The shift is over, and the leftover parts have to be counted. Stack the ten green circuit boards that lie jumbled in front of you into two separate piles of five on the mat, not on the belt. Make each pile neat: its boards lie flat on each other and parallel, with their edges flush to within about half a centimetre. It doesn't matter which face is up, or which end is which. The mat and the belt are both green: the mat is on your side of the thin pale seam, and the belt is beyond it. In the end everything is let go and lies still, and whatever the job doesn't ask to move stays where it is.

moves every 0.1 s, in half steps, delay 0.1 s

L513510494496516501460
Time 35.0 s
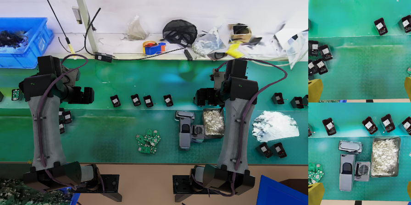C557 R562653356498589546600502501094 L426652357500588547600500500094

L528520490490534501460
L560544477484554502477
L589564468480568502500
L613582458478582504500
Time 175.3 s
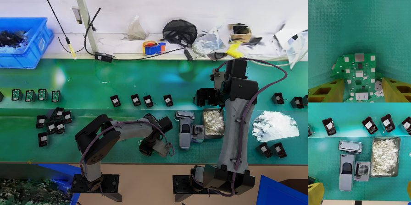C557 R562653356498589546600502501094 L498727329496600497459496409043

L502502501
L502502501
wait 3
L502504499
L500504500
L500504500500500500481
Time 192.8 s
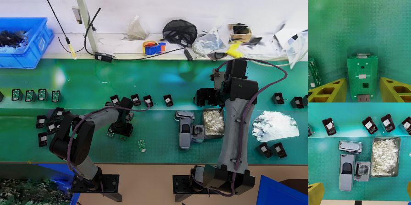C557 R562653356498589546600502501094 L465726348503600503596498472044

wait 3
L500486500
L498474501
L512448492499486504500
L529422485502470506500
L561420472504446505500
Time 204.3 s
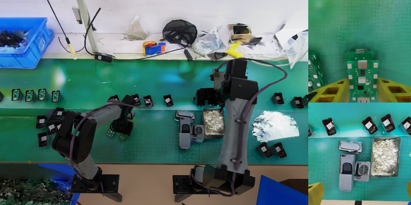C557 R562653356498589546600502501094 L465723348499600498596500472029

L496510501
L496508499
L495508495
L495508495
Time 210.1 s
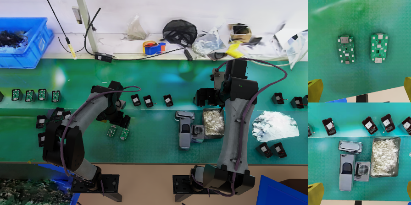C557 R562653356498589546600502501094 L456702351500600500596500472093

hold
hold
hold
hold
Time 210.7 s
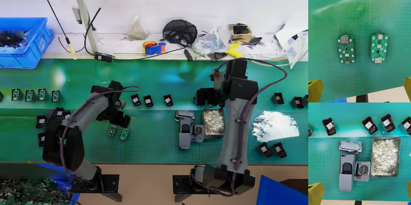C557 R562653356498589546600502501094 L456702351500600500596500472093

done
